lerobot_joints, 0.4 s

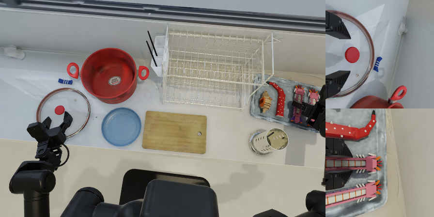R joints -31 -61 18 -69 -63 56 0, 559 -591 32, 54 -9 -83, -15 -99 0, 29. L joints 45 23 49 -135 60 45 19, 329 546 84, 72 36 -59, 45 -89 0, 73. Camera 147 35 1019, 29 4 -96, 13 -99 0
{"right_j1.pos": -31.0, "right_j2.pos": -60.6, "right_j3.pos": 18.1, "right_j4.pos": -68.6, "right_j5.pos": -62.8, "right_j6.pos": 55.6, "right_j7.pos": 0.1, "right_grip.pos": 27, "left_j1.pos": 45.0, "left_j2.pos": 22.8, "left_j3.pos": 49.4, "left_j4.pos": -135.0, "left_j5.pos": 59.6, "left_j6.pos": 44.6, "left_j7.pos": 19.0, "left_grip.pos": 68}

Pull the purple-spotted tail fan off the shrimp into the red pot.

{"right_j1.pos": -32.9, "right_j2.pos": -63.1, "right_j3.pos": 15.8, "right_j4.pos": -72.0, "right_j5.pos": -65.9, "right_j6.pos": 60.9, "right_j7.pos": -2.4, "right_grip.pos": 0, "left_j1.pos": 45.0, "left_j2.pos": 22.8, "left_j3.pos": 49.4, "left_j4.pos": -135.0, "left_j5.pos": 59.6, "left_j6.pos": 44.6, "left_j7.pos": 19.0, "left_grip.pos": 68}
